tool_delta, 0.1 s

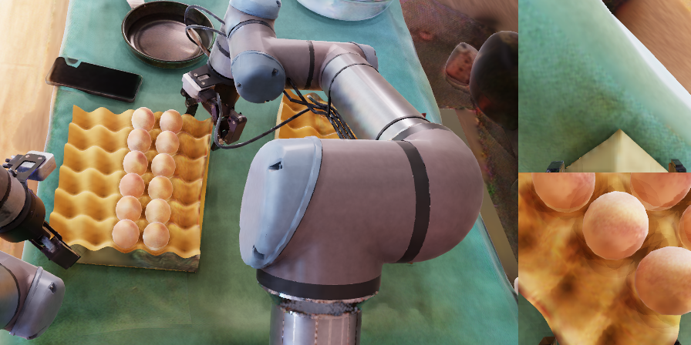R 41 858 742, -18 98 -6, -67 -7 74, 79. L -175 864 478, 31 93 20, -72 9 69, 78. Camera 909, 14 79 60, 98 -17 0

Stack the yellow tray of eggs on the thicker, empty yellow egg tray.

R500500500500500500487 L499501498500500500488
